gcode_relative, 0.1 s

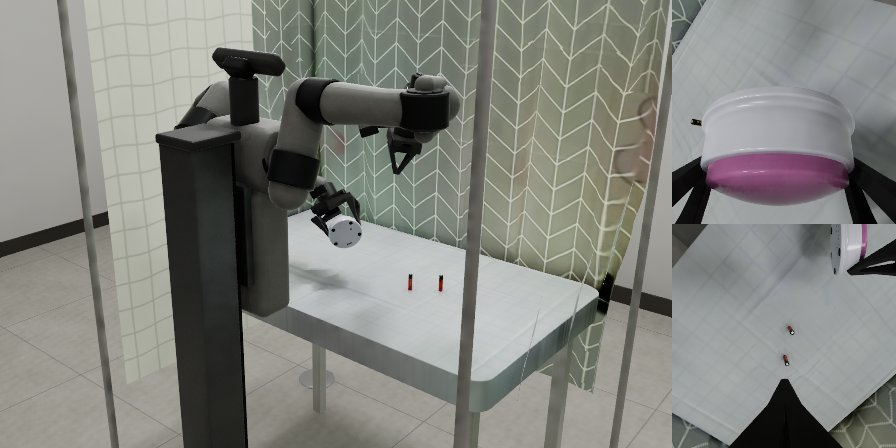R 332 -141 339, -3 20 -98, 72 69 12, 0. L 346 28 143, -25 -74 -62, -57 63 -52, 79. Camera -1063 -1126 824, 72 60 -34, 64 -77 0

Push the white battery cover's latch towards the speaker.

T1 G91 G1 X-1.5 Y2.4 Z1.7 A-0.4 B0.0 C0.9 S0.0
T2 G91 G1 X-0.9 Y-0.6 Z5.6 A-3.9 B1.9 C0.3 S66.9
